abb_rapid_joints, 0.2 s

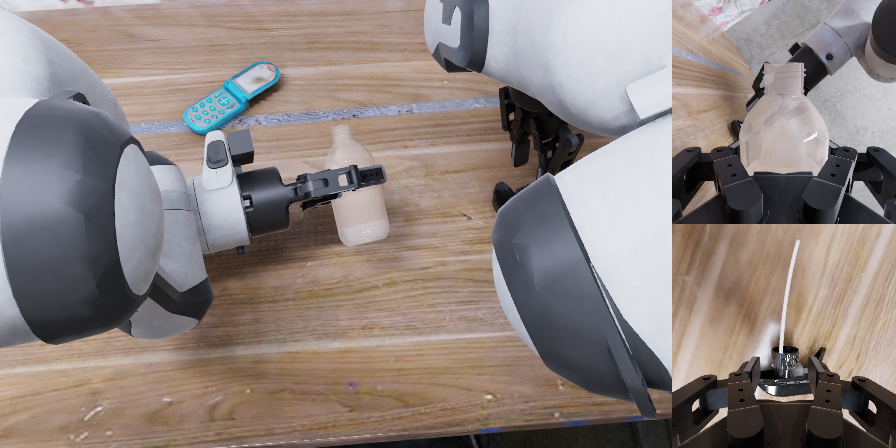R joints 39 44 -42 -99 27 117 11, 603 -233 67, -24 -7 -97, -91 -33 25, 43. L joints -2 40 -2 -117 -101 96 52, 565 -21 121, 16 -99 0, -48 -8 87, 45. Camera 88 68 789, 53 -5 -85, -10 -100 0
T_ROB_R: MoveAbsJ [38.7,44.4,-42.0,-99.0,27.5,116.9,10.9], vmax, fine, tool0;
T_ROB_R: g_MoveTo 43.1;
T_ROB_L: MoveAbsJ [-1.6,40.2,-1.7,-117.0,-100.9,95.6,52.4], vmax, fine, tool0;
T_ROB_L: g_MoveTo 44.5;

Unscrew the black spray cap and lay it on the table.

T_ROB_R: MoveAbsJ [38.9,44.2,-42.3,-98.7,27.0,116.3,11.2], vmax, fine, tool0;
T_ROB_R: g_MoveTo 43.0;
T_ROB_L: MoveAbsJ [-1.2,40.4,-2.0,-116.5,-100.2,95.8,38.1], vmax, fine, tool0;
T_ROB_L: g_MoveTo 4.9;
